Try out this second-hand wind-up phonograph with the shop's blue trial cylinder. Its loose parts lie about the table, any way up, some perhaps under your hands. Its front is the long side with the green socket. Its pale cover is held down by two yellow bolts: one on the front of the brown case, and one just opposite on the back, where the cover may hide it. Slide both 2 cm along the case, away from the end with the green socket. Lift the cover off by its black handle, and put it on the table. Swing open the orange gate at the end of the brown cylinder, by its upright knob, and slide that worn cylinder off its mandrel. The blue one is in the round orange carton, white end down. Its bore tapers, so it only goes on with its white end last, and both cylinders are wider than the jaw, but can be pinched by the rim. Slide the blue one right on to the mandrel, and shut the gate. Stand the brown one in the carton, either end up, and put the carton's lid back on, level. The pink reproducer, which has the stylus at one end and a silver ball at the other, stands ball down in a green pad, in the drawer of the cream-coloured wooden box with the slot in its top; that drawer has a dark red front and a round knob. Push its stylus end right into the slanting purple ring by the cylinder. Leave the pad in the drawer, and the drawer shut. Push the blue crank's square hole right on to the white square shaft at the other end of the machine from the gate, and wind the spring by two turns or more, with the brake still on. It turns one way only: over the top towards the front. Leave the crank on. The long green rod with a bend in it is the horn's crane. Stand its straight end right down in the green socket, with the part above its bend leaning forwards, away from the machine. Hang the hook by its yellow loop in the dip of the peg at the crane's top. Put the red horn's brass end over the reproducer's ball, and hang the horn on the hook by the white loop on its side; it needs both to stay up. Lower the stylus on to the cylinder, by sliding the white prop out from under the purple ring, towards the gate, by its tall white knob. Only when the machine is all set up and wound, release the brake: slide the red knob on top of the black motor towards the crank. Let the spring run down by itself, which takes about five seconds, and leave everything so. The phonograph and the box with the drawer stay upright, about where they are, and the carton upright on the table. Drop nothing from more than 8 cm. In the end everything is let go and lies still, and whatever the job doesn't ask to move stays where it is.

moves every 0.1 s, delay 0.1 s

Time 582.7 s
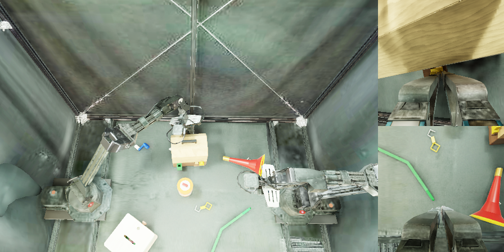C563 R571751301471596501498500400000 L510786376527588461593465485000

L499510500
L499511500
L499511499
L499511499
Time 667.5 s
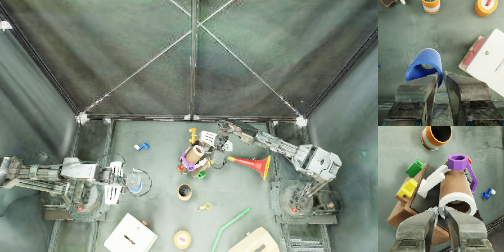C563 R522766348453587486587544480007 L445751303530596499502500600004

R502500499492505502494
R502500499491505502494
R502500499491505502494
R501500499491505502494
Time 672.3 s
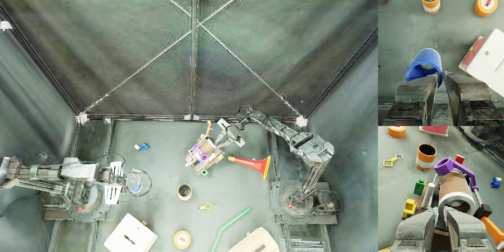C563 R536773357432557454569528433007 L445751303530596499502500600004

R510508504493502502494
R509508504494502502494
R509508503494501502494
R509508503494501502494
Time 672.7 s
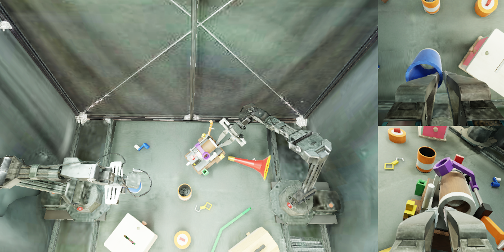C563 R538774358430552451567527431007 L445751303530596499502500600004

R509508504494501502494
R509508503494501502494
R509509502495501502494
R508508502495501503494
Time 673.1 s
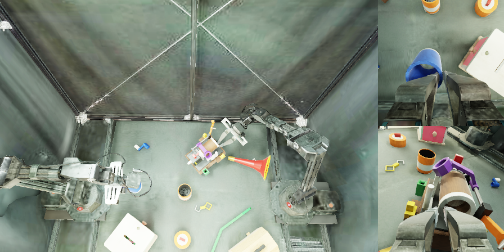C563 R540776360428547449566525429007 L445751303530596499502500600004

R508508503495501503494
R508508502495501503494
R508508501495500503494
R508508501495500503494
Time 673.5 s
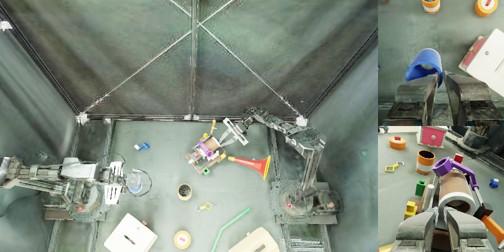C563 R541778361425541448564526428007 L445751303530596499502500600004

R507507500496500503494
R507507500496500503494
R507507500496500503494
R507507500496500502494
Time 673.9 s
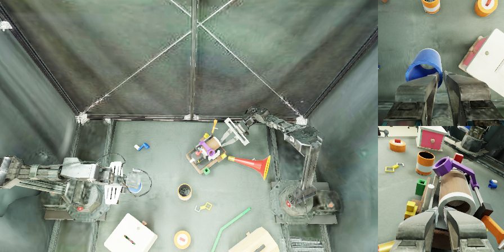C563 R542781362423536447563526427007 L445751303530596499502500600004

R507507500496500502494
R507506500496499503494
R506506500496499503494
R506506500496499503494
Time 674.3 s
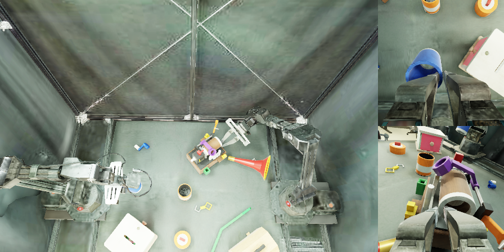C563 R544783363422530445562525426007 L445751303530596499502500600004

R506505499497499503494
R506503500
R507502501
R507502501
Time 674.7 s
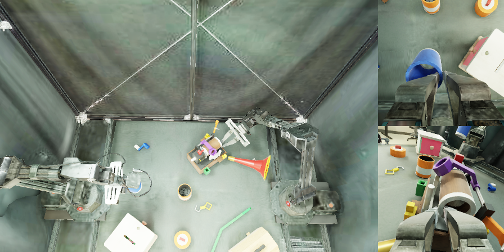C563 R544784363421526444561526426007 L445751303530596499502500600004

R507502501
R507501501
R506502500
R506502500
R505502500
R503501500
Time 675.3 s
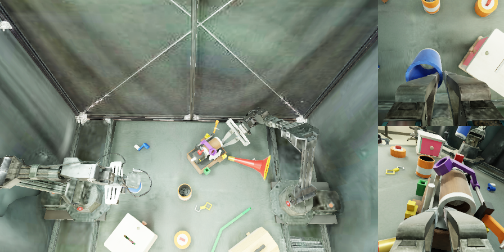C563 R544784363421526444561526425007 L445751303530596499502500600004

R502501499
R501501499
R501501499
R500502498500500500508
R500502497500500501500
R501502498
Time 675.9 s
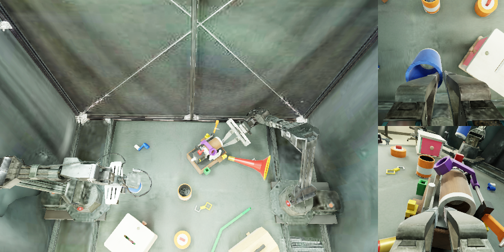C563 R545784363421526444561526426008 L445751303530596499502500600004

R501502498
R501502499
R501502499
R501502499
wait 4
R501501500
R503501502
R505501505501500500500
